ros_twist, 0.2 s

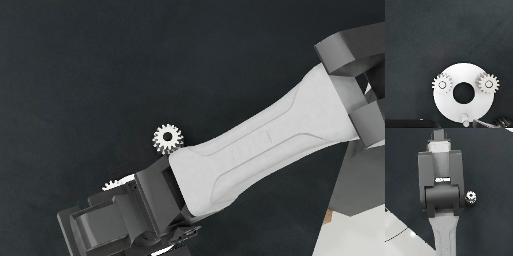R 326 297 93, 21 19 -96, 67 -74 0, 74. Camera 258 347 916, 9 -24 -97, -94 -34 0

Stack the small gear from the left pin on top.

twist: {linear: {x: 0.012, y: 0.016, z: -0.024}, angular: {x: 0.03, y: -0.03, z: 0.02}}
gripper: {position: 0.074}
